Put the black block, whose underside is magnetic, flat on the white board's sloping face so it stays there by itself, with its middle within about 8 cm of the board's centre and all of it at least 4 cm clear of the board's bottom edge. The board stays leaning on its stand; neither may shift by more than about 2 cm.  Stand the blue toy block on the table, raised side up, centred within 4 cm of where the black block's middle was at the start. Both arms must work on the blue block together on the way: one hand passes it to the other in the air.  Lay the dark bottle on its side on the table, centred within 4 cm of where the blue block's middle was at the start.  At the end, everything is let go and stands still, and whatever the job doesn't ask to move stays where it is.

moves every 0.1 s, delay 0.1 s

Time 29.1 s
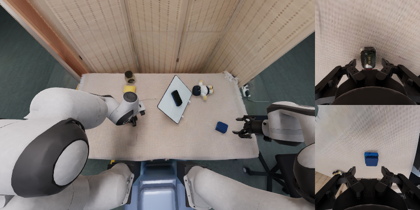C568 R625691288458586527452504412085e581551228 L448709307481598493538500408085e438554250

R493492492 L503505501
R495491496 L502502501
R497492498
R498495500 L499497500
R498498501 L499497499
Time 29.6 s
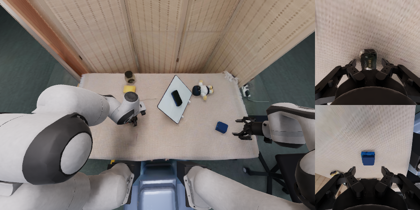C568 R623689285457587525452502412085e580550226 L449712307482598491538499408085e438556253

L499497499
R500503501 L499497499
R501503500 L499497499
R502503500 L499497499
R503503500 L499497499
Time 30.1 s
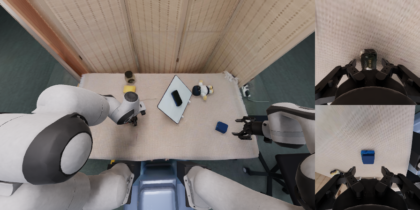C568 R622688286457586526452502412085e579550225 L449712308482598492538499408085e438556253

R503503500 L499497499
R502503500 L499497499
R502503501 L499497499
R502503501 L499497499
R502503501 L499498498
R502503501 L499498498
R502503501 L499499497
R502503501 L499500498
R502502501
